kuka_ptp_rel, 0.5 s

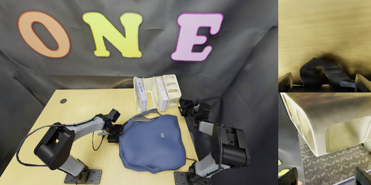R joints -13 94 39 35 -38 85, 434 -305 138, 86 43 -28, -31 0 -95, 66. L joints -28 92 49 -40 17 -114, 223 134 23, -3 -31 -95, 100 -9 0, 74. Camera -79 -8 816, 67 1 -74, 2 -100 0

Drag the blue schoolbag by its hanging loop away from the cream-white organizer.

L: PTP_REL {A1 0.02, A2 0.03, A3 0.09, A4 -0.18, A5 0.03, A6 0.01}
L: GRIP(65.8)
